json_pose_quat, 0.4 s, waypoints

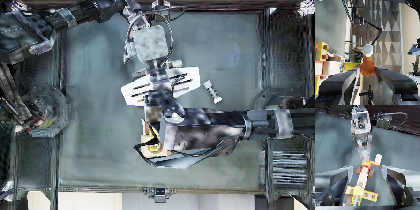R 100 11 296, 61 12 -78, 25 -97 4, 49. L 153 23 187, -88 -48 -1, 0 -2 100, 25. Camera -1 1 700, 4 2 -100, 1 -100 -2
{"right": {"position": [0.100, 0.011, 0.296], "rotation": [0.023, -0.937, -0.123, -0.327], "gripper": 0.049}, "left": {"position": [0.153, 0.023, 0.187], "rotation": [0.602, 0.614, -0.358, -0.364], "gripper": 0.025}}

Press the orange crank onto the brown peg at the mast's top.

{"right": {"position": [0.033, 0.022, 0.211], "rotation": [-0.001, -0.873, 0.003, -0.488], "gripper": 0.050}, "left": {"position": [0.156, 0.023, 0.186], "rotation": [0.604, 0.615, -0.357, -0.360], "gripper": 0.000}}
